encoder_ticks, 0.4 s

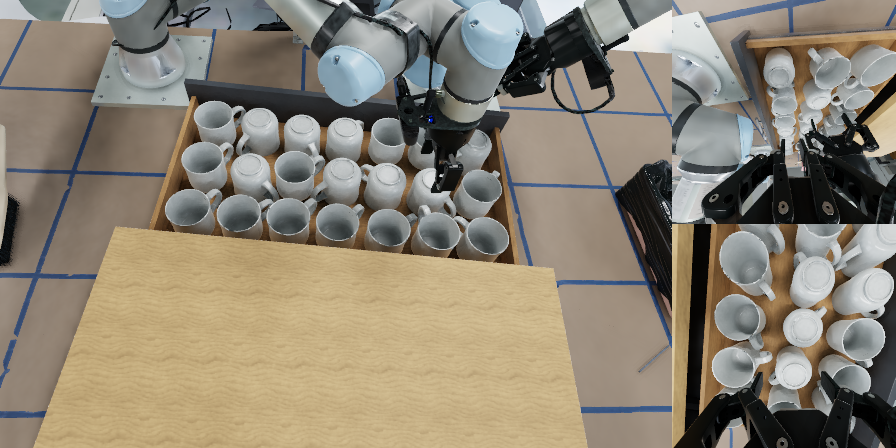R joints 137 -55 72 -107 -90 132, 390 246 142, -1 0 -100, -100 -9 1, 87. L joints -41 -64 -122 -116 67 -26, 282 339 254, -3 -63 -77, 99 -12 6, 26. Camera 878 14 795, -49 7 -87, 2 100 7
3612,1422,2871,826,1027,3551,87,1587,1315,657,724,2810,1751,26

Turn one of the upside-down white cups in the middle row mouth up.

3631,1433,2863,817,1024,3567,88,1587,1315,657,724,2810,1751,26
